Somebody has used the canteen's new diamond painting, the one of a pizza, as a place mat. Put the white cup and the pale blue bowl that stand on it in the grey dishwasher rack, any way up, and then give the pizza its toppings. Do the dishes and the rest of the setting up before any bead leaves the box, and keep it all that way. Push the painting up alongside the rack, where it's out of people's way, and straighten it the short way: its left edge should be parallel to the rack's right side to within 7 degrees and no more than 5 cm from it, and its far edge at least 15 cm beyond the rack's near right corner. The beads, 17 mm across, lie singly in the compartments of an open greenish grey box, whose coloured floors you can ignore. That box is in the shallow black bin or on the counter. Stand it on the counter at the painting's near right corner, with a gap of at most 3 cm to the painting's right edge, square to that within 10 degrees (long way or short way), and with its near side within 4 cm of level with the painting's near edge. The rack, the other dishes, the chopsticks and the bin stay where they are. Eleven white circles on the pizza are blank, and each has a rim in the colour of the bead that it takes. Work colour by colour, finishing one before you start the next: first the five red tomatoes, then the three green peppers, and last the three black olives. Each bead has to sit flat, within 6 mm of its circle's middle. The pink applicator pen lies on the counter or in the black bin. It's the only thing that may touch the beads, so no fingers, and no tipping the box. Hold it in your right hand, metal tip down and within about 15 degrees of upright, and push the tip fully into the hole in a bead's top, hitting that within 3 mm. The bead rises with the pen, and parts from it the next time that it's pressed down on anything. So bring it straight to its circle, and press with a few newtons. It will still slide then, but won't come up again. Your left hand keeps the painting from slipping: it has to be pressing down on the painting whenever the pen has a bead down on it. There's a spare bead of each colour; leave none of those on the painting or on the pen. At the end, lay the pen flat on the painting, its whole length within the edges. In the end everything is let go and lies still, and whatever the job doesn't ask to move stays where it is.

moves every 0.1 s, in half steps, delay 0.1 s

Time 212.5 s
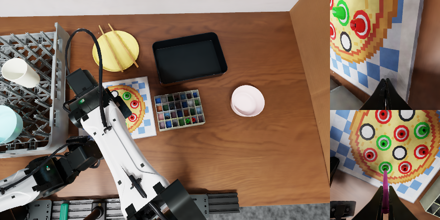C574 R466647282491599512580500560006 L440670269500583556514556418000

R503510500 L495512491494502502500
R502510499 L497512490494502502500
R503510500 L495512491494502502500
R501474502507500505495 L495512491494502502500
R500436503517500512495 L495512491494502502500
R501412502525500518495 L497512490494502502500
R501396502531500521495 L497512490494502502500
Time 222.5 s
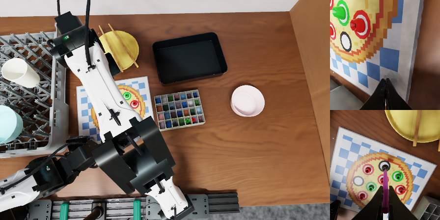C574 R458641313490598516586501550006 L440670269500583556514556418000

R493526495 L497512490494502502500
R493524498 L495512491494502502500
R495520497 L495512491494502502500
R495514497 L495512491494502502500
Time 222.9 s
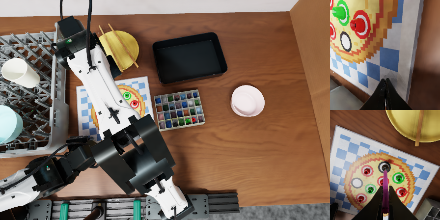C574 R458643313490598516586501550006 L440670269500583556514556418000

R495510497 L497512490494502502500
R493510498 L497512490494502502500
R493508498 L495512491494502502500
R493508498 L495512491494502502500
R495506497 L495512491494502502500
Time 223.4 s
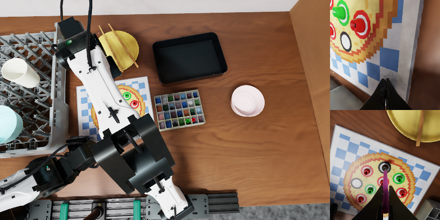C574 R457644312490598515586501551006 L440670269500583556514556418000

R496504498 L495512491494502502500
L495512491494502502500
L497512490494502502500
L497512490494502502500
